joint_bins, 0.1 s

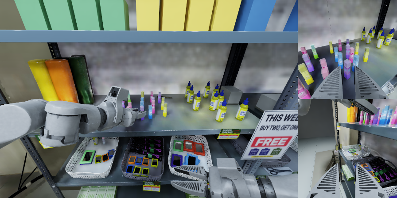R joints -95 -34 25 -138 23 -18 62, 330 -85 279, 35 87 -36, 93 -37 0, 49. L joints 31 69 10 -153 -112 41 53, 527 63 442, 79 -42 -44, -47 -88 0, 37. Base. Camera 54 23 749, 89 0 -45, 0 -100 0

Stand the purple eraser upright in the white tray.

128 128 128 128 128 128 128 106 127 127 130 128 129 128 128 81 128 128 128
